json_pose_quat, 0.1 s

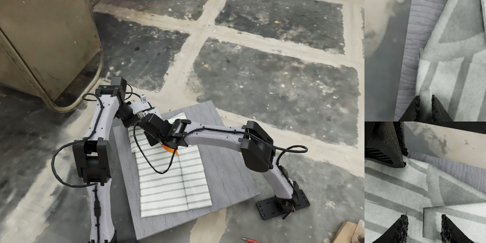R 397 89 116, 67 21 -71, 30 -95 0, 33. L 461 146 99, 5 -33 -94, -98 -21 2, 12. Camera -118 107 939, 53 -15 -83, -27 -96 0
{"right": {"position": [0.397, 0.089, 0.116], "rotation": [0.058, -0.913, -0.141, -0.377], "gripper": 0.033}, "left": {"position": [0.461, 0.146, 0.099], "rotation": [0.111, 0.767, -0.619, 0.125], "gripper": 0.012}}

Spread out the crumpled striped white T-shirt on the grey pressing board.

{"right": {"position": [0.395, 0.087, 0.098], "rotation": [0.057, -0.916, -0.142, -0.371], "gripper": 0.032}, "left": {"gripper": 0.000}}
